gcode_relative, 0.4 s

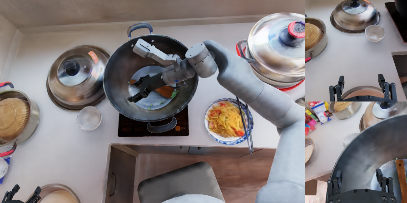R 460 0 210, 19 83 -52, 81 -43 -40, 70. L 259 425 208, 76 -31 -57, -37 -93 1, 70. Camera 146 -56 874, 36 1 -93, -31 -94 -13

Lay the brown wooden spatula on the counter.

T1 G91 G1 X9.0 Y1.3 Z-39.1 A-12.6 B-1.1 C1.3 S70.4
